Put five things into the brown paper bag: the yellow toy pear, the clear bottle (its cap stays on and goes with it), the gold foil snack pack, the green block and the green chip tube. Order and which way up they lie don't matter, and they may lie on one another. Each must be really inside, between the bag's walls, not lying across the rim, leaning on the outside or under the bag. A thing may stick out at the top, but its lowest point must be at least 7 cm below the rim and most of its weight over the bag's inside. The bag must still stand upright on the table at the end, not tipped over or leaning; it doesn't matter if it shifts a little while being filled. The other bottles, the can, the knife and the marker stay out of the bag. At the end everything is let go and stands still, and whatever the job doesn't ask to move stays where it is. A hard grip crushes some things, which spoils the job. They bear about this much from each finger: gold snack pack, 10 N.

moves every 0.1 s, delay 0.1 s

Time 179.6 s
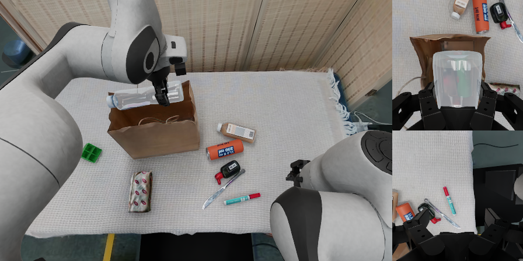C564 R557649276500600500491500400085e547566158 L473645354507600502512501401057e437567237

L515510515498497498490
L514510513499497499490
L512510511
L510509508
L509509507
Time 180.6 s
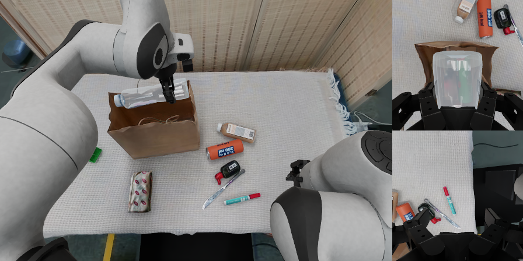C564 R557649276500600500491500400085e547566158 L477648358508600501515500401057e439570242

hold
L499498499
L499498498
L498499498
L498499498
L498499498
L498499498
L499499498
L499499497
L500499497
L500499498
L500500498
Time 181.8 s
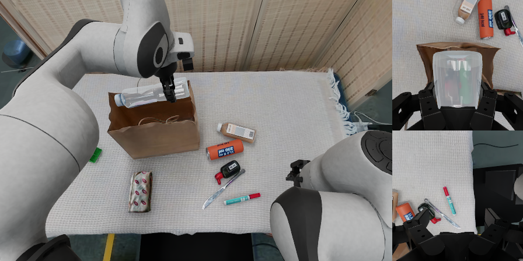C564 R557649276500600500491500400085e547566158 L477647358508600501515500401057e439571242

L499501498
L499501498
L499501498
hold
hold
hold
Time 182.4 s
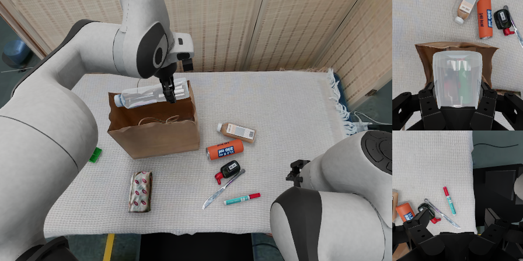C564 R557649276500600500491500400085e547566158 L477647357508600501515500401057e439570242

hold
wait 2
L501513502
L501526503500501499490
L501539505
L502549507
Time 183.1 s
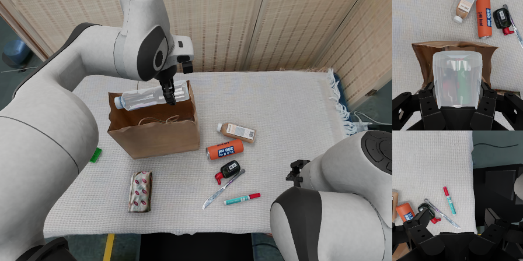C564 R557649276500600500491500400085e547566158 L477651356508600500515499401057e439571242

L502546508
L503548509
L503548510
L503540510
L502540510
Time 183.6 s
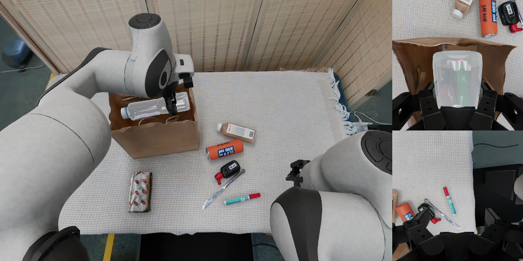C564 R557649276500600500491500400085e547566158 L477667356508600499515498401057e440573245

L502541509502502499490
L500546509502505498490
L499551508503508496490
L498545508503508496490
L497545509506506496490
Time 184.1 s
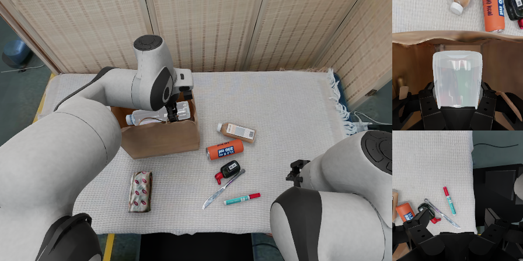C564 R557649276500600500491500400085e547566158 L477682357511599500510499401057e440576249

L498542510508504496490
L499539510510504496490
L500531508508503497490
L499526508507502498490
L500522508507502498490
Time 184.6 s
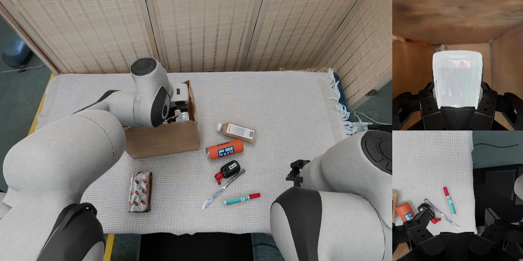C564 R557649276500600500491500400085e547566158 L475695358515599508508506401057e440578252

L500520509507502498490
L500519509506502498490
L500518508506501498490
L500516509505501499490
L500516508505501499490
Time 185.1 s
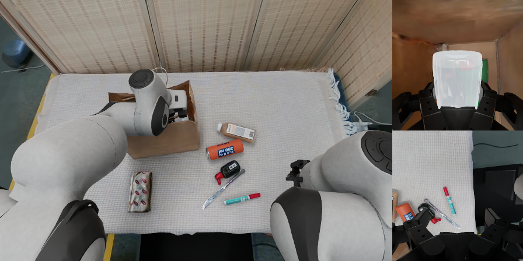C564 R557649276500600500491500400085e547566158 L475700358517598513508512401057e440578253

L501515508505502499490
L501514508505502499490
L501512508504502499490
L501509508503501499490
L501507508
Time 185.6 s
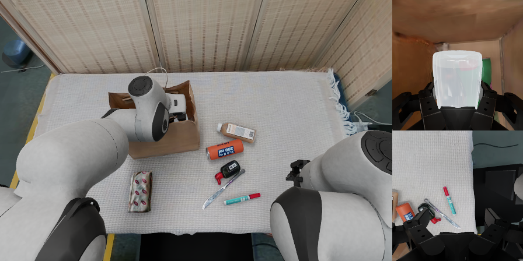C564 R557649276500600500491500400085e547566158 L474702358518597516508515401057e440579254

L502506508
L502506508
L502506508
L502506507
L501504506
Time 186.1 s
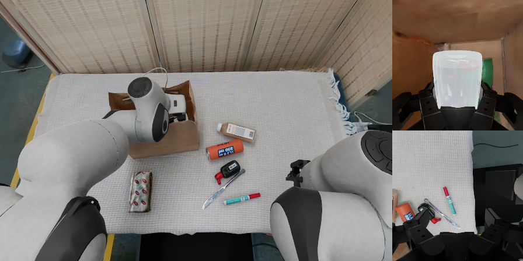C564 R557649276500600500491500400085e547566158 L474703359518597518507517402057e440580254

L501502505
L501500504
L501499503
L501499502
hold
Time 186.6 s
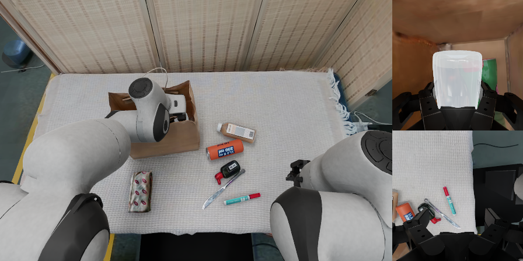C564 R557649276500600500491500400085e547566158 L475704361518597518507517402057e440581255

hold
hold
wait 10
L500499498499500500514
L500499498499500500514
L500499499499500500514
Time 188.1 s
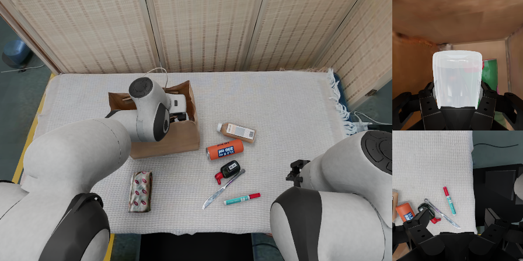C564 R557649276500600500491500400085e547566158 L475704360518597518507517402063e440581255

L500498500500500500508
L501487498496499501500
L503476495492498502500
L507461492487495505500
L509449491484492508500
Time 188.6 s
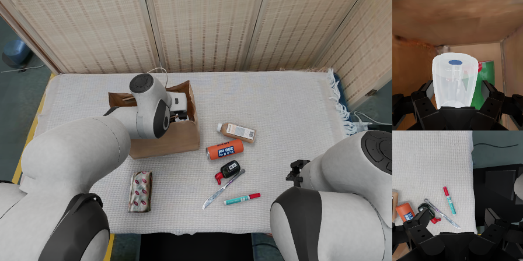C564 R557649276500600500491500400085e547566158 L476701359519598511508509401072e440580254

L510435494488493509500
L511426498493495510500
L506421500498496508500
L500420500500497506500
L495420499501497505500
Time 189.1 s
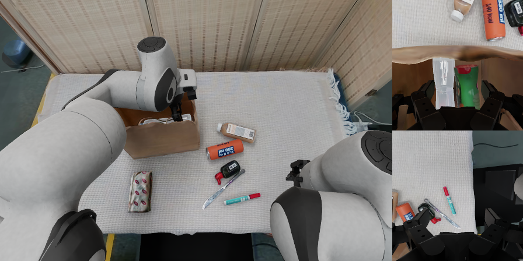C564 R557649276500600500491500400085e547566158 L482674358512599500512499401072e441575248

L491420498501497504500
L483433487500490505500
L477447477500483505500
L470469468500477505500
L467486462500474505500
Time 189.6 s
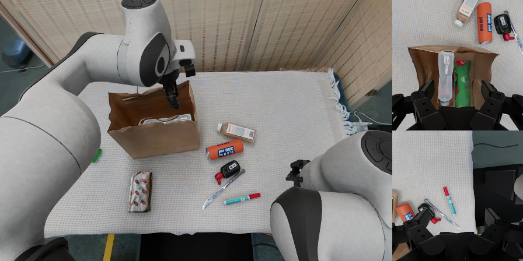C564 R557649276500600500491500400085e547566158 L478649355511599501524499403072e437569239

L465498456500472505500
L464503453500471505500
L465504453501471504500
L465504454502471504500
L466506455503471503500
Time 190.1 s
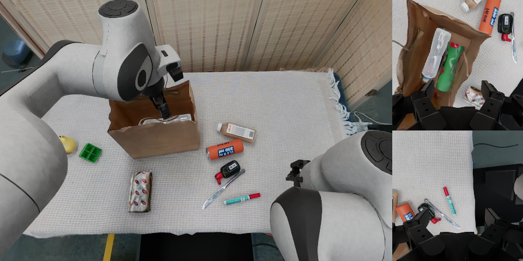C564 R557649276500600500491500400085e547566158 L467648341506600499555496417072e432563227

L466508456503471503500
L467514457503471503500
L467518458503471503500
L469525461503472502500
L470530463503472502500
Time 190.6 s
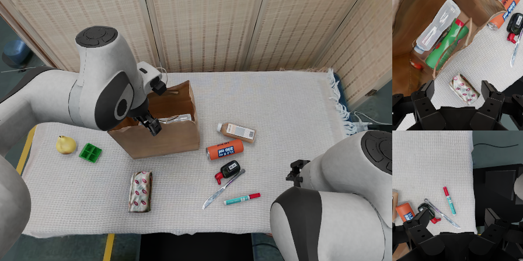C564 R557649276500600500491500400085e547566158 L457652327503600499581497441072e427559215

L476526472503479502500
L478530475503481502500
L480533478503481502500
L481536479503481502500
L482541480503482502500
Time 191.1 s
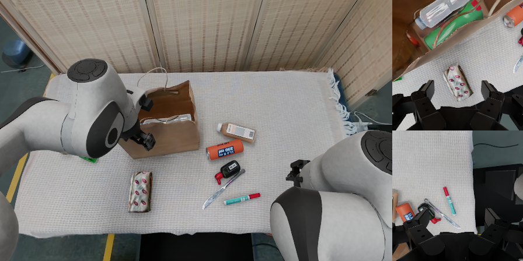C564 R557649276500600500491500400085e547566158 L450664318502600498593497463072e425558209

L483544482503483502500
L484546483503484502500
L488537488503488502500
L489539490503488502500
L489542492503487502500
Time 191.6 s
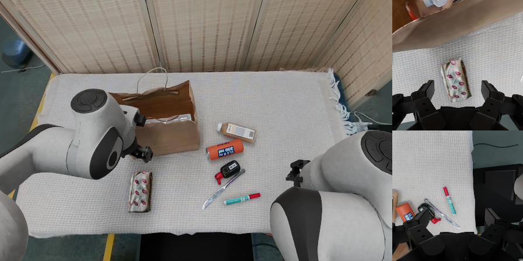C564 R557649276500600500491500400085e547566158 L446678312502600498598498480072e425559210

L489548491502486502500
L490541493502489502500
L491543493502490502500
L492544494502490501500
L493545494502490501500
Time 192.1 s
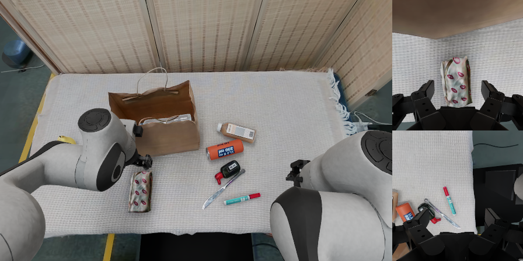C564 R557649276500600500491500400085e547566158 L443692309501600498600499494072e427559216

L494542495502491501500
L496537497502493501500
L498532499502495500500
L499527500502497500500
L499523501503497500500
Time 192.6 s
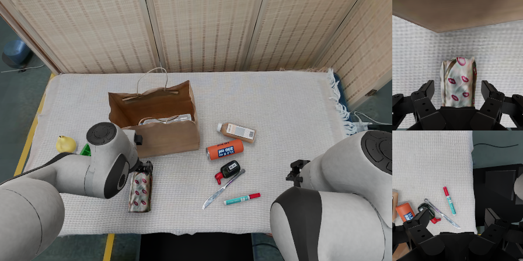C564 R557649276500600500491500400085e547566158 L441704307500600497600500500072e429561224

L499519501503498500500
L500517501503498500500
L500515500502498500500
L500514500502498500500
L500514500502498500500
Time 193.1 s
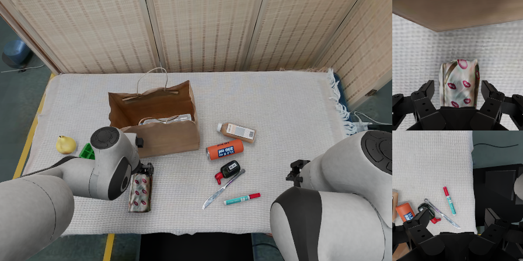C564 R557649276500600500491500400085e547566158 L440709307500600497600500501072e430563229

L501512501503498500500
L501510501503498500500
L501507501503498500500
L501505500
L501504500
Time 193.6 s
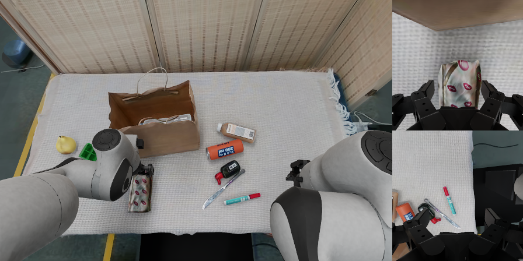C564 R557649276500600500491500400085e547566158 L440711307499600498600501502072e430564231

L501504500
L501504500
L500503499
hold
hold
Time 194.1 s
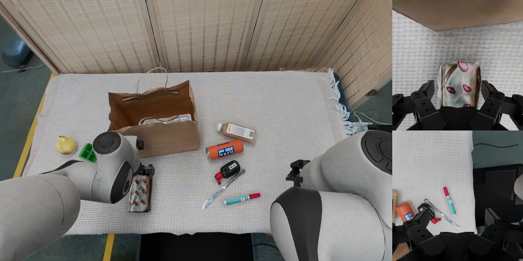C564 R557649276500600500491500400085e547566158 L441712307500600500600500503072e431564231

hold
hold
hold
L500499500500501500513
L500499500500501500513
L500508501500501500510
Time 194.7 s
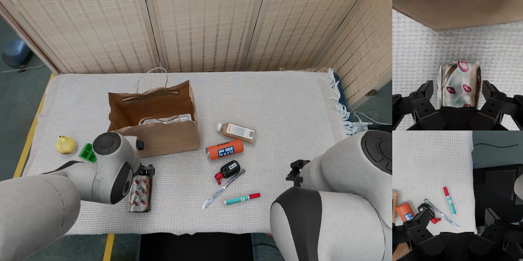C564 R557649276500600500491500400085e547566158 L441712307500600500600500503084e431564232

L500517502
L500517502
L500522501
L500521502
L500520503
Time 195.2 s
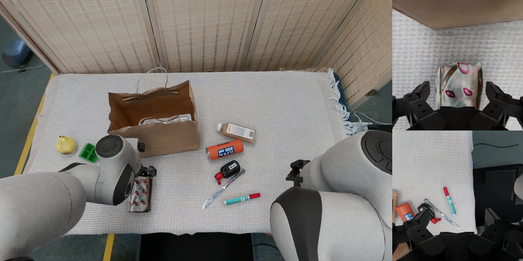C564 R557649276500600500491500400085e547566158 L441717306499600500600501503085e432566235

L500518504
L500514505
L499512505
L499511505
L499511504
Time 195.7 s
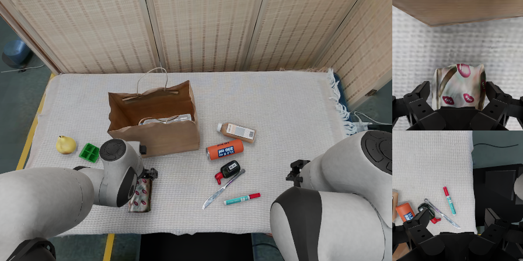C564 R557649276500600500491500400085e547566158 L441722306499600500600501504085e433568239

L499512504
L500510503
L500508504
L500505504
L500503505
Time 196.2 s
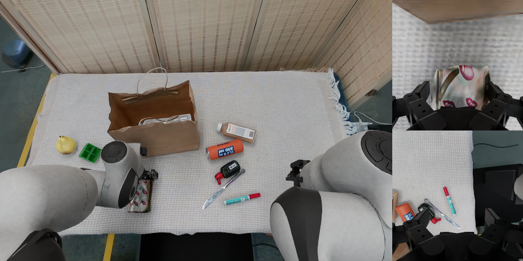C564 R557649276500600500491500400085e547566158 L441725306499600500600501504085e433569242

L499502505
L499502505
L499502504
L500502503
hold
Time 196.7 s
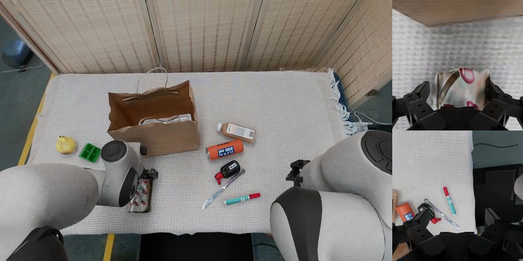C564 R557649276500600500491500400085e547566158 L440725307500600500600500503085e434570242

hold
hold
hold
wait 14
L499499499499500500490
L499499499499500500490
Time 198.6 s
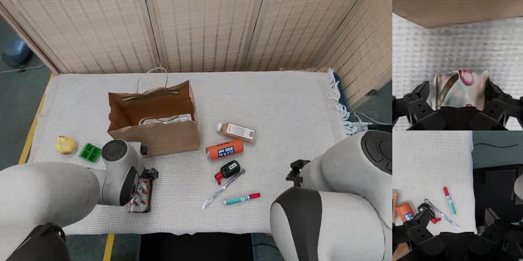C564 R557649276500600500491500400085e547566158 L441725307500600500600500502082e434570243

L499498499499500500494
L499499498
L500499499
L500498499
hold
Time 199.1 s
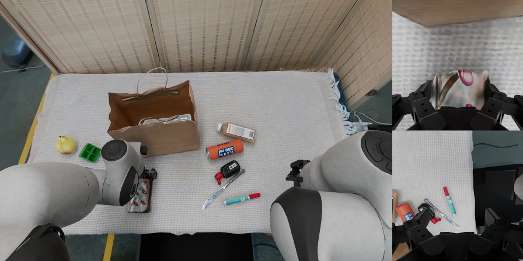C564 R557649276500600500491500400085e547566158 L441725307500600499600500503075e433570243

L500498500
L500484500
L500470500
L501447501501504500500
L502429502502509500500
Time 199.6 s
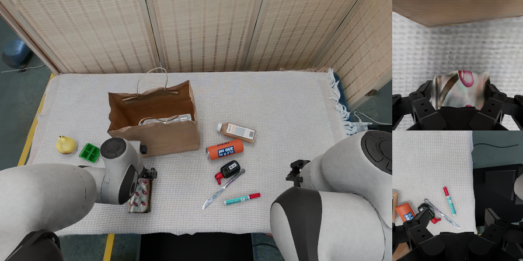C564 R557649276500600500491500400085e547566158 L441720307500600498600500502075e432567237

L504420505503517500500
L507419506503522500500
L508424507503526500500
L509429508503528501500
L509434509503528501500
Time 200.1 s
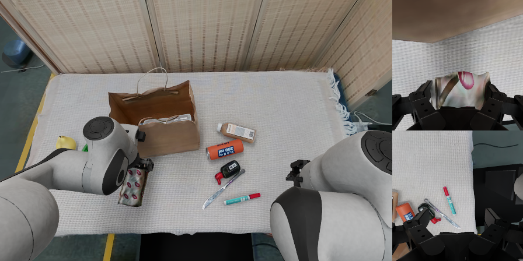C564 R557649276500600500491500400085e547566158 L443692310502600501597498478075e427560217

L510436511503529501500
L510437512502529501500
L511438514502529501500
L512441518502529501500
L514445522502529501500
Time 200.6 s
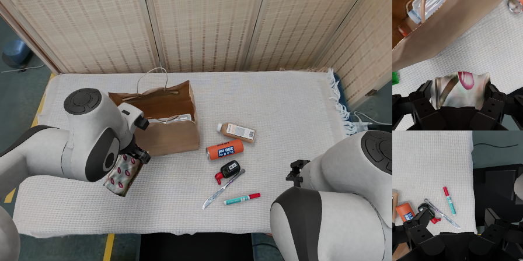C564 R557649276500600500491500400085e547566158 L447667314503600503583499445075e424558206

L518451528502528501500
L522457533502528500500
L526467537501526500500
L528476542500524500500
L526487541499520500500
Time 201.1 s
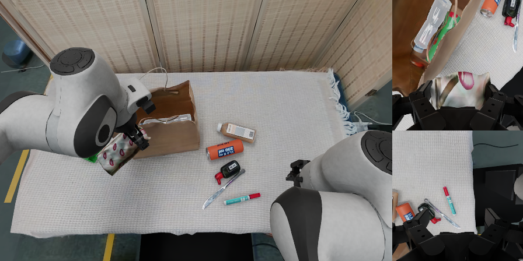C564 R557649276500600500491500400085e547566158 L454648323505600505560501420075e425558206

L528495544499518500500
L529500547499518500500
L531501550499518500500
L525503540499513500500
L526505542499512501500
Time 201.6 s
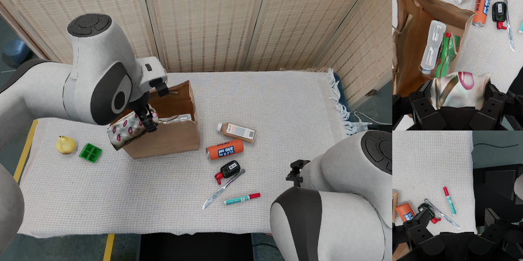C564 R557649276500600500491500400085e547566158 L463644335507600504540500408075e429560218

L528507543499512501500
L530507545499513500500
L528508542499512500500
L525509539500510500500
L522509534500508501500
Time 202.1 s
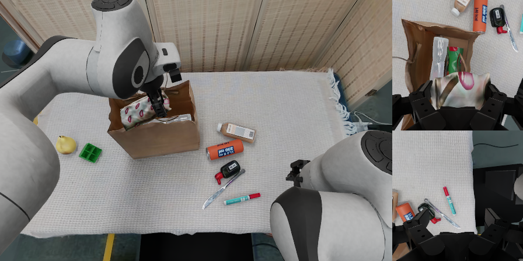C564 R557649276500600500491500400085e547566158 L471644346509600502526500403075e434564229

L519508530500507501500
L517508526499506501500
L515507523500505501500
L513508521500504500500
L512508519500503500500
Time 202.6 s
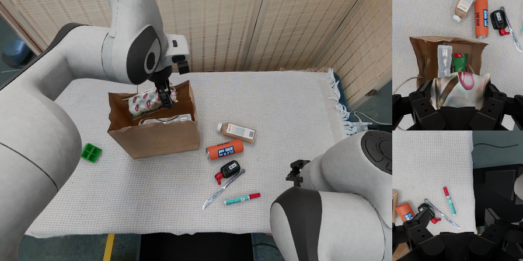C564 R557649276500600500491500400085e547566158 L475644353509600502519500402075e436567236

L512508517500503500500
L511508517500503501500
L510508516
L509509514
L507509512
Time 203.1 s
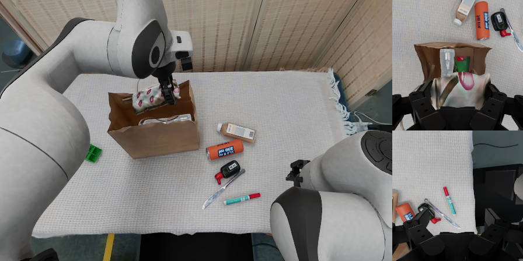C564 R557649276500600500491500400085e547566158 L478643356509600501515500401075e438569239

L505509510
L505509509
L504509508
L504508507
L503506505
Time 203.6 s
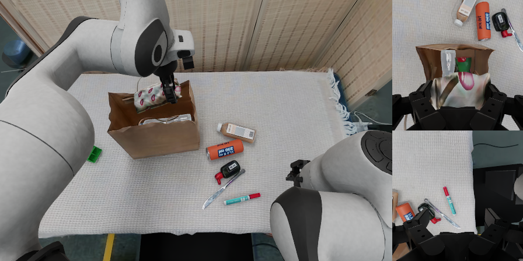C564 R557649276500600500491500400085e547566158 L478645357509600501515500401075e438570241

L502503504
L500500502
L499498501
L498498500
L498499499
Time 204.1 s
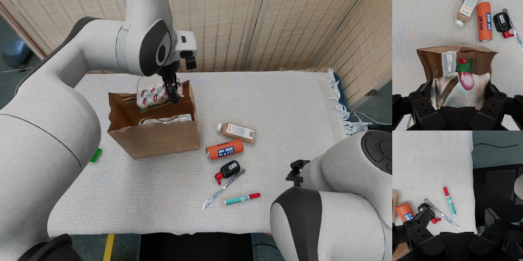C564 R557649276500600500491500400085e547566158 L479646358509600501515500401075e439571243

L498499499
L498500499
L498500499
L498500498
L499500498
L499500498
L500500498
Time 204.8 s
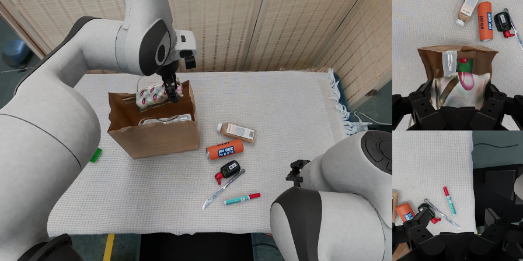C564 R557649276500600500491500400085e547566158 L479646358508600501515500401075e439571243

L500500498
L499500498
L499500498
L499500498
hold
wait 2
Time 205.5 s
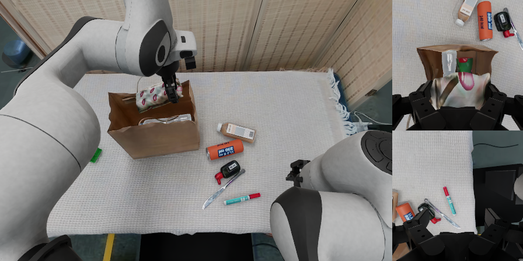C564 R557649276500600500491500400085e547566158 L479646358508600501515500401075e439571242

hold
hold
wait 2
L501513502500501500500
L501526503
L501540503
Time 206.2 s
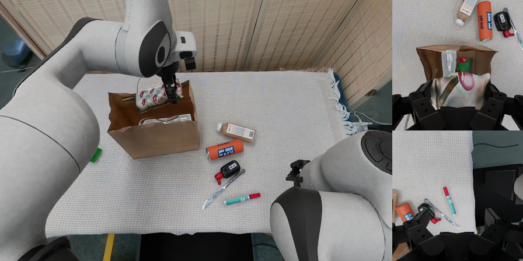C564 R557649276500600500491500400085e547566158 L479647358508600501515500401075e439571243

L501549504
L502547505
L503549506
L503549506
L504542506
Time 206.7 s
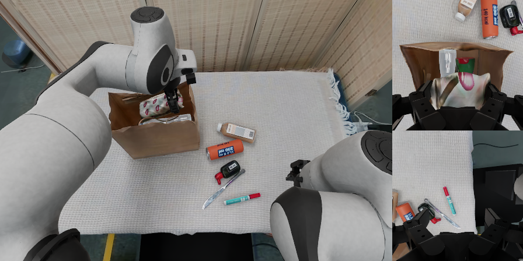C564 R557649276500600500491500400085e547566158 L478664358507600501516500401075e440573245

L503542505
L503542505500502498500
L498545504500502498500
L494549503499502498500
L493544503499502498500
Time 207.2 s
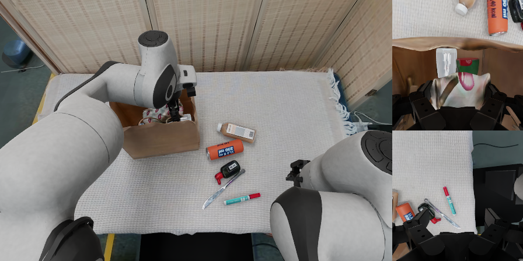C564 R557649276500600500491500400085e547566158 L477679358506600502516501401075e442575248

L491544503499502497500
L492542503499501497500
L493539502499501497500
L496531503499501497500
L498527503500501497500
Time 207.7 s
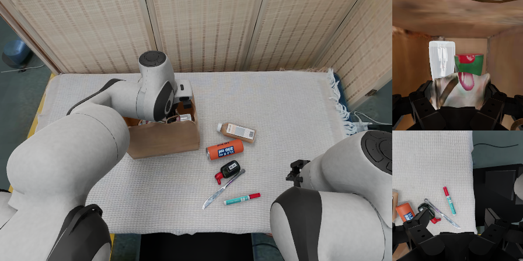C564 R557649276500600500491500400085e547566158 L473693356505600501515500401075e442578252

L499523504500501496500
L499521504500501496500
L499519504499501496500
L500518504499501497500
L501516504499501497500
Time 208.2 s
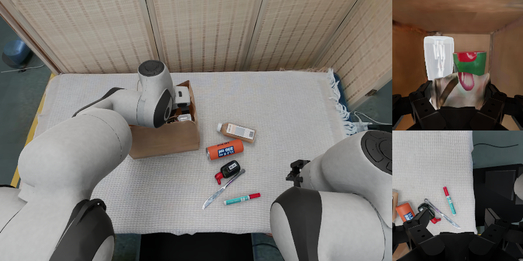C564 R557649276500600500491500400085e547566158 L472699356506600502515501401075e442580254

L502516505499501497500
L502516505499501497500
L501515504499501497500
L502513504499500497500
L502510505499500496500
